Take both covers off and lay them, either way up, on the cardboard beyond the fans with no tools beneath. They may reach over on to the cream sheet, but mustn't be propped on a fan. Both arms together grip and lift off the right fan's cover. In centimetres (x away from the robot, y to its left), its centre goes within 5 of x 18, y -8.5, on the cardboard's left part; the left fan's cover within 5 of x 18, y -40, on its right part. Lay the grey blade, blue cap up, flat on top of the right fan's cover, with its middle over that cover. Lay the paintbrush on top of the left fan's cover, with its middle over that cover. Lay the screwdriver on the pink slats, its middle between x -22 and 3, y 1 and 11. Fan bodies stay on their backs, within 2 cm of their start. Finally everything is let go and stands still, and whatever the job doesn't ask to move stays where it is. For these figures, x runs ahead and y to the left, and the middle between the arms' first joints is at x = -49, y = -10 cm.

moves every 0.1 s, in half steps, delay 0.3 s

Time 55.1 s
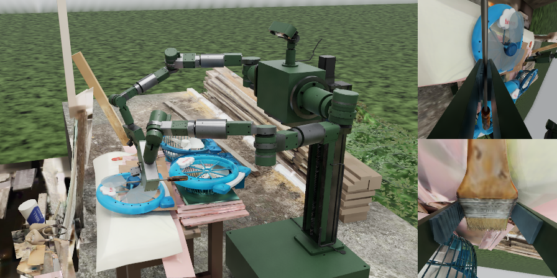C520 R423707757532595505458510590068e457603803 L447672607476579557476439575004e546609558

R482382496
R490380486499502502490
R498382476499504502490
R529410451501512503490
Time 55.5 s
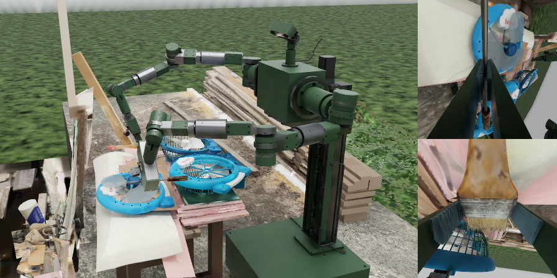C520 R420688758533594502467510594068e458596804 L447672607476579557476439575004e546609558

R557440427503518503490
R572470414501518503490
R578490411501518503490
R581498413501518503490
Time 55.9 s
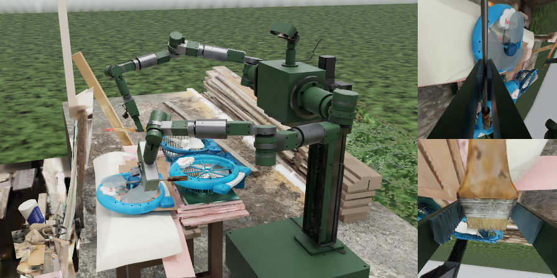C520 R425669748531595500475508596068e460585803 L447672607476579557476439575004e546609558

R581498413501518503490
R581498413503518503490
R581498413503520503490
R581500413501520503490
